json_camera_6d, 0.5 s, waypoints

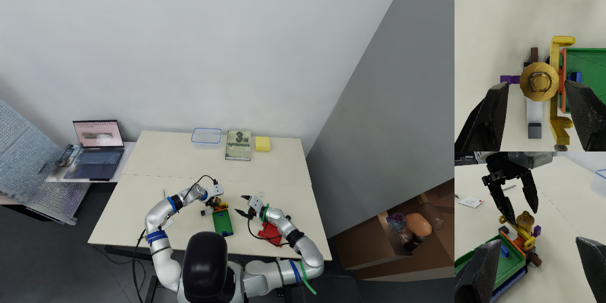R 58 237 857, -83 -16 54, 46 -74 49, 60. L -54 244 939, 50 41 77, 25 78 -58, 45. Camera 1021, -2 -62 -79
{"right": {"position": [0.058, 0.237, 0.857], "rotation": [-0.318, -0.655, -0.686, 0.464, -0.738, 0.490], "gripper": 0.060}, "left": {"position": [-0.054, 0.244, 0.939], "rotation": [0.832, -0.476, -0.283, 0.248, 0.778, -0.577], "gripper": 0.045}}

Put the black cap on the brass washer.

{"right": {"position": [0.142, 0.222, 0.894], "rotation": [-0.752, -0.297, -0.589, 0.338, -0.940, 0.043], "gripper": 0.060}, "left": {"position": [-0.062, 0.238, 0.926], "rotation": [0.833, -0.476, -0.282, 0.246, 0.775, -0.582], "gripper": 0.046}}
